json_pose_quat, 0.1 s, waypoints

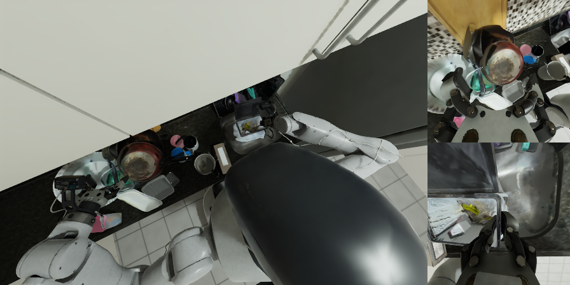R 367 -344 109, 47 1 -88, -11 -99 -7, 7. L 359 443 354, 76 -31 -57, -39 -92 -1, 121. Camera 182 74 886, 24 -10 -97, -42 -91 -1
{"right": {"position": [0.367, -0.344, 0.109], "rotation": [0.020, -0.968, 0.062, -0.241], "gripper": 0.007}, "left": {"position": [0.359, 0.443, 0.354], "rotation": [0.086, 0.867, -0.178, 0.457], "gripper": 0.121}}

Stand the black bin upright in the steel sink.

{"right": {"position": [0.368, -0.352, 0.053], "rotation": [0.025, -0.971, 0.046, -0.233], "gripper": 0.000}}
